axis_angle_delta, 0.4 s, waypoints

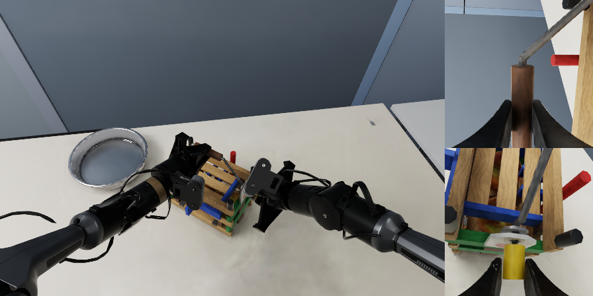R 349 -107 160, 53 41 -74, 79 -56 26, 16. L 426 5 233, 66 -72 -20, -16 12 -98, 18. Camera 0 7 746, 65 -7 -76, -10 -99 0

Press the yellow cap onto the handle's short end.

right position: -0.4 -0.6 -0.2; rotation: -0.22 0.80 -0.56 1.7; gripper: 0.1
left position: 0.2 0.2 0.0; rotation: -0.41 0.90 0.16 0.3; gripper: 0.4
